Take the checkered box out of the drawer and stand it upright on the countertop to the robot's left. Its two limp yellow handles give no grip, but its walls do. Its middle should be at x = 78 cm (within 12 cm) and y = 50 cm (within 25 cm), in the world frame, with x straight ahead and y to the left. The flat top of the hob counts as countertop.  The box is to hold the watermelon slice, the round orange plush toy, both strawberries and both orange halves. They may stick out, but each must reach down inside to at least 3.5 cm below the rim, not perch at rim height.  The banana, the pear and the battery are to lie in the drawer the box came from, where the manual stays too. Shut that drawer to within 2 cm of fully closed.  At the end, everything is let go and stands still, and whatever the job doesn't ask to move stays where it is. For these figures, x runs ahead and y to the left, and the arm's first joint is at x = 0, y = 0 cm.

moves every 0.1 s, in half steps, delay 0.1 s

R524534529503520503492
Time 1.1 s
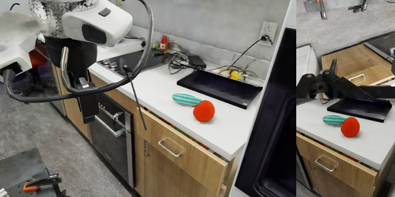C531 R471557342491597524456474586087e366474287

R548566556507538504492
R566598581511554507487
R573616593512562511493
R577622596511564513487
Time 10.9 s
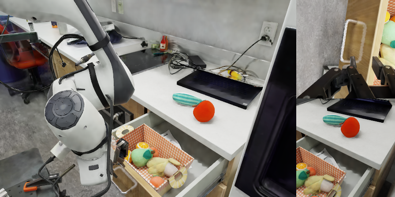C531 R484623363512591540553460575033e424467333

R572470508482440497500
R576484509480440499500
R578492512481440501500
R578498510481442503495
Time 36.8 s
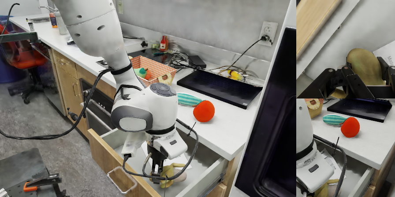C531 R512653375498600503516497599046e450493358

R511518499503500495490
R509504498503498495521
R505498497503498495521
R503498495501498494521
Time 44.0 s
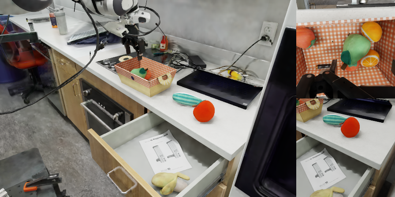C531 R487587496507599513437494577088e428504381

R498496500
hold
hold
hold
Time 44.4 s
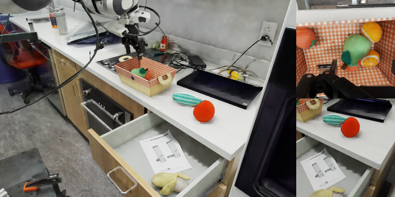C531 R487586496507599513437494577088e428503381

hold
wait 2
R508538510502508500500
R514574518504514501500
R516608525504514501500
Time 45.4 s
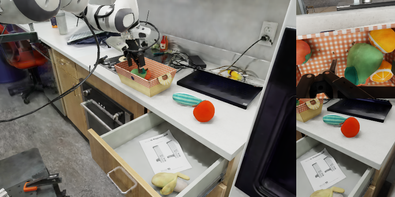C531 R489608496508599512442495581088e429512385

R510558534508502502500
R509532531507502504500
R508518527507502504500
R506510524507502504500
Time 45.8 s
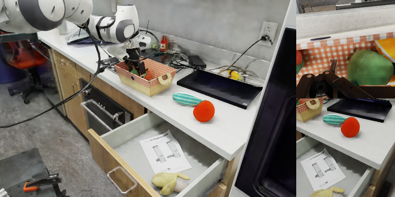C531 R489613497509599512442495581088e429516386

R506508524507502506500
R504508524505502505500
R505510522505502505500
R505508520
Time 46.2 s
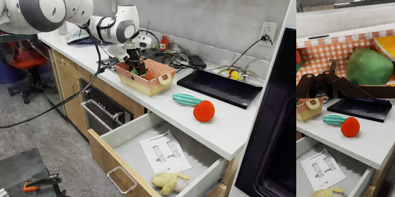C531 R490614498508599513443494582088e430517387

R502502515
R501494513
R499490506
R498490501
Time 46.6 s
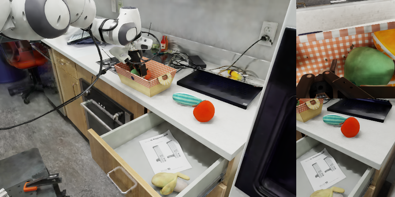C531 R490615500507599515443492582088e431520387

R498494500
R499498498
R499502496
R499502496
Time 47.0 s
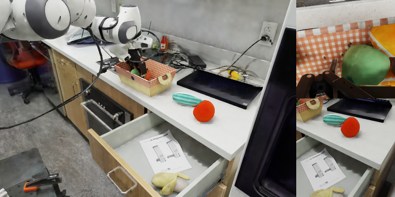C531 R490614500507599515443492582088e431520387

R499502496
R499502496
hold
hold
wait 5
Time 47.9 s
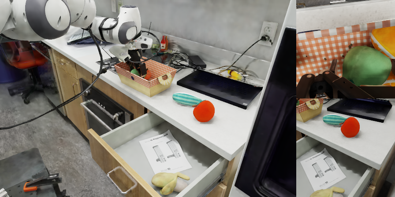C531 R490614500507599514443492582088e431520387

hold
R500496500
R500496500500500498460
R500496500500500498460
R500496500500500498460
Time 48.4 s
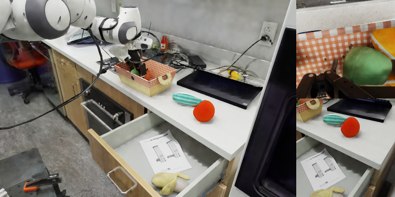C531 R490614500507599514443492582070e431520387

R500496500500500498460
R500498500500500498460
R500500500500500498460
R500502500500500500460
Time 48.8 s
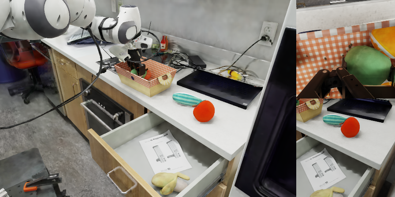C531 R490614500507599515443492582059e431519387

R502502499500500500460
R502500499
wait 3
R499462496
R498426491
R495392486
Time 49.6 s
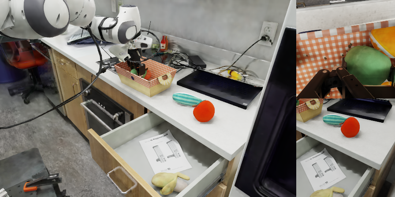C531 R490611500507598516443491581059e430517386

R489372477
R485364461
R482364450494500500490
R485408455494498500490
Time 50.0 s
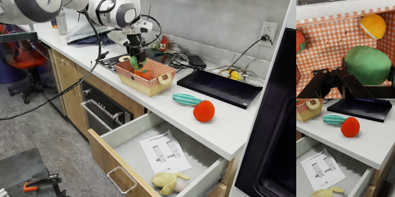C531 R489589498507598518443489581059e429506382

R487450464492498500490
R492488475492500500490
R496508483492500498490
R499510489494500499490
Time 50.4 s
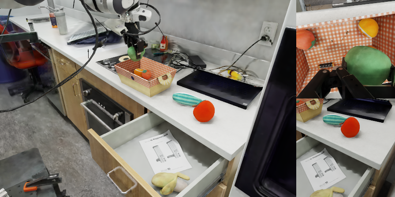C531 R488584495506598517443489581059e427500379

R502506492495500497490
R503498497
R502496499
hold
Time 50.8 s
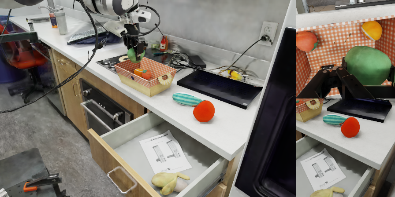C531 R488585494507599515442492581059e427500379

R500496502
R501496502
R501496502
R501496504
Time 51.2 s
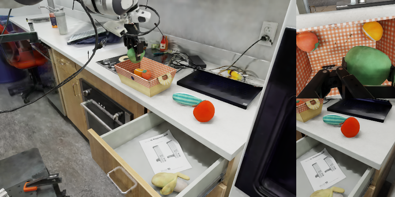C531 R488585494507599515442492581059e427500379

R501498504
hold
hold
hold
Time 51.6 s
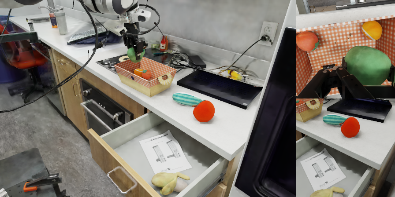C531 R488584494507599515443492582059e427500379

R501504502
R523504450498500501490
R547506398495498503490
R565506350493498504490
R571500320495496505490
R557498308497494505490
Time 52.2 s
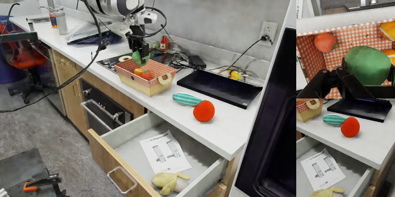C531 R500586476507599509444496583059e429493372

R538500303497494505490
R510508300497492505490
R491516300497492505490
R466522301497492505490
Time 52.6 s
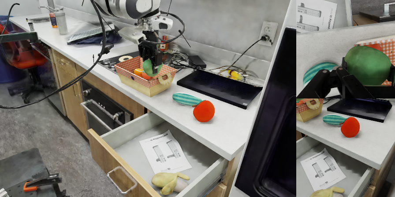C531 R507587451504600504444498583059e429483362

R451526304499492504490
R436534308500492502490
R427542310500492502490
R425564324501492502490
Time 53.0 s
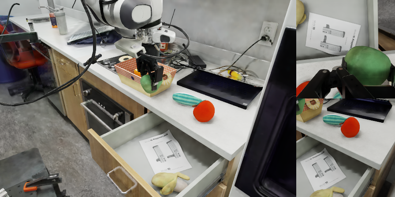C531 R503593423501600499444501583059e426474350

R429584335502492500490
R443618370504494499490
R454642397504494499490
R468664432505494497490
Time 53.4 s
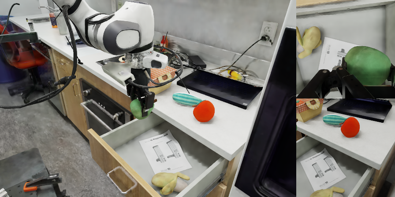C531 R495609402499600497443502582059e425471345

R481678460507496498490
R490680481506496500490
R499676489504498499490
R505656495
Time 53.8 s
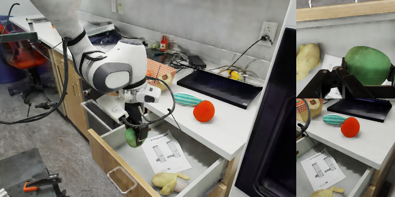C531 R490634395499600497441502581059e432479353

R512636503507498498490
R516600510507498498490
R515572512507500498490
R515542512507500498490
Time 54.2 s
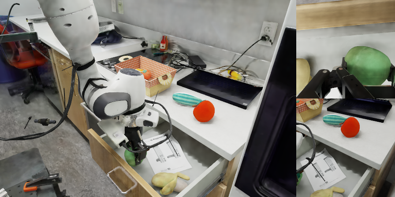C531 R490651394499600496441502581059e441489362

R514522512507500498490
R512510509507500498520
R511504507507500498520
R509502506507500498520
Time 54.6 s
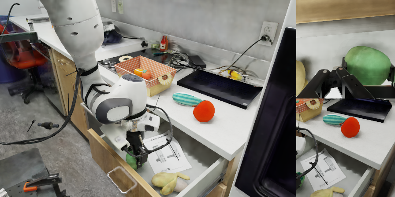C531 R491654395499600497441502581066e443492363

R507502504507500498512
R505502503507500498500
R504502501
hold
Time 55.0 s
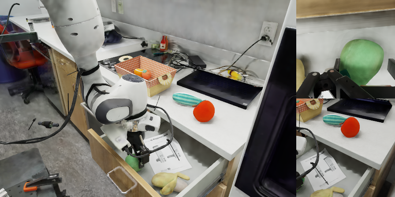C531 R492654396500600499441500581079e443493363

hold
hold
R496498499
R497498497
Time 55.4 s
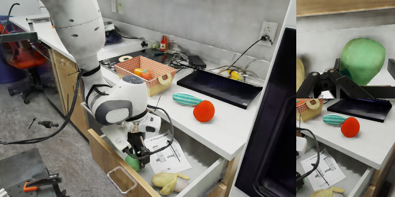C531 R492654396500600500441500581079e444493363

R497498497
R497498497
hold
hold
hold
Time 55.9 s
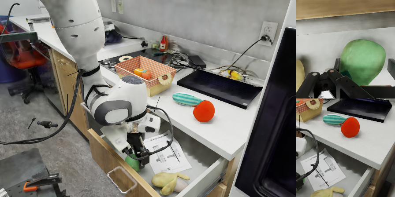C531 R492654396500600500441500581079e444492363

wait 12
R502454500
R502406500
R502358509500498498500
R498324514500498498500
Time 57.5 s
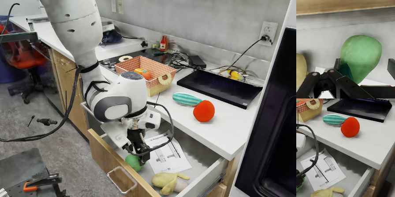C531 R494643398502600501440500580079e437485358

R495308519501496496500
R493306521500496494500
R497316534500496492500
R502326548501496490500
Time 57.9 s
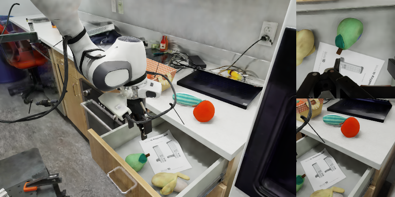C531 R494615405506600504438500578079e426473347

R513354580501496488500
R525376605502496486500
R540410634500496485500
R550438653498496485500
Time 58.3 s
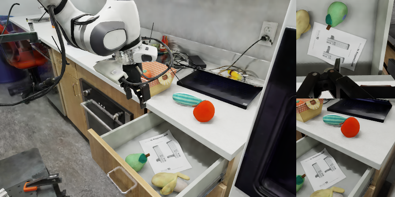C531 R494594422512599510435500576079e420469343

R556466667496496484494
R562488679494496484494
R566504684493496486494
R569514689493498486500
